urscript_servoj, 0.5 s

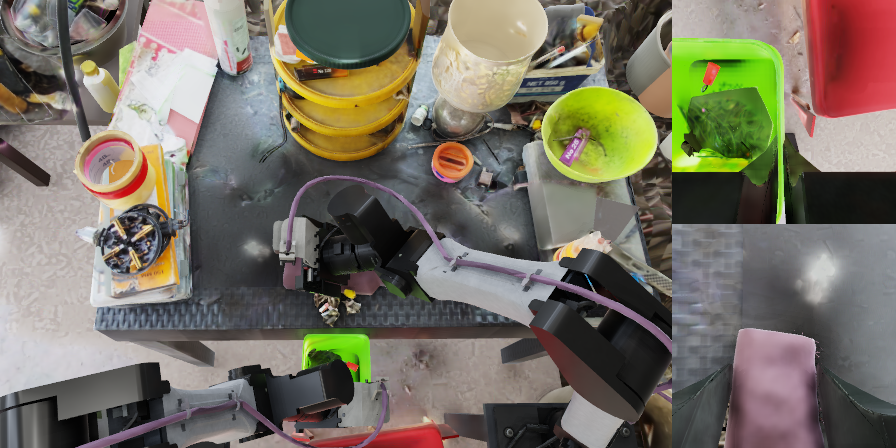R joints 49 112 62 8 -29 -29, 255 91 32, 4 80 -59, 100 -1 6, 62. L joints -76 93 20 15 10 10, 41 47 -57, -4 -55 -83, -100 0 5, 1. Camera 39 47 815, 35 -1 -94, -1 -100 1
servoj([0.8602, 1.9627, 1.0801, 0.1328, -0.5113, -0.4977]) # right
rq_move(73) # right
servoj([-1.3264, 1.6285, 0.3551, 0.2693, 0.1757, 0.1771]) # left
rq_move(252) # left

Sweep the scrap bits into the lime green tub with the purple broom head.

servoj([0.9618, 1.8828, 0.9385, 0.2275, -0.4501, -0.4156]) # right
rq_move(187) # right
rq_move(255) # left
